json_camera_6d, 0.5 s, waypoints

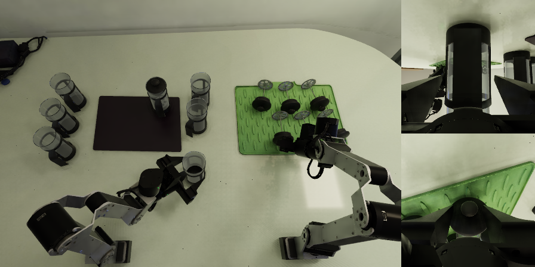R 297 40 882, -27 -6 96, -94 -20 -28, 47. L -23 116 818, 72 -34 61, -62 -71 34, 87. Camera 867, -1 -42 -91
{"right": {"position": [0.297, 0.040, 0.882], "rotation": [-0.209, 0.978, 0.000, -0.939, -0.201, -0.279], "gripper": 0.047}, "left": {"position": [-0.023, 0.116, 0.818], "rotation": [-0.313, 0.622, 0.718, -0.618, -0.708, 0.343], "gripper": 0.087}}

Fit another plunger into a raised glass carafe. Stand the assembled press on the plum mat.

{"right": {"position": [0.294, 0.040, 0.888], "rotation": [-0.217, 0.976, -0.009, -0.938, -0.211, -0.274], "gripper": 0.003}, "left": {"position": [-0.019, 0.119, 0.829], "rotation": [-0.323, 0.624, 0.712, -0.616, -0.709, 0.342], "gripper": 0.046}}
